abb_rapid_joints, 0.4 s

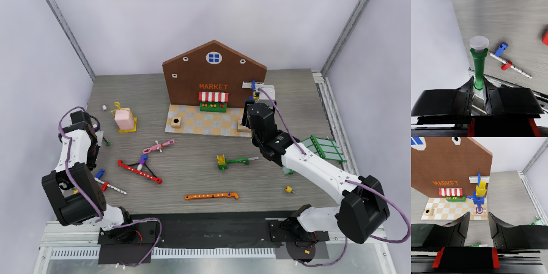R joints 36 74 53 -2 38 16, 369 -160 223, 95 -8 -31, -9 -100 -2, 46. L joints 21 85 59 -55 -24 27, 200 474 101, -2 43 -90, -6 -90 -43, 19. Camera -162 7 966, 50 1 -87, -1 -100 -2
T_ROB_R: MoveAbsJ [35.6,74.0,53.3,-1.6,38.4,15.5], vmax, fine, tool0;
T_ROB_R: g_MoveTo 46.5;
T_ROB_L: MoveAbsJ [20.9,84.9,59.2,-55.1,-23.9,26.8], vmax, fine, tool0;
T_ROB_L: g_MoveTo 19.1;

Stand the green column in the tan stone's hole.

T_ROB_L: MoveAbsJ [3.7,82.6,58.1,-53.2,-36.2,7.5], vmax, fine, tool0;
T_ROB_L: g_MoveTo 0.0;
